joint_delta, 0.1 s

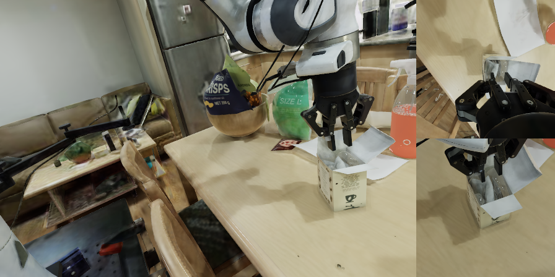R joints -6 31 -1 -108 -1 142 109, 643 -82 147, 6 -3 -100, 90 -44 6, 29. Camera 229 -387 416, 35 85 -39, 86 -46 -23

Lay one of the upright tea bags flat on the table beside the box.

R505511493491498523521500
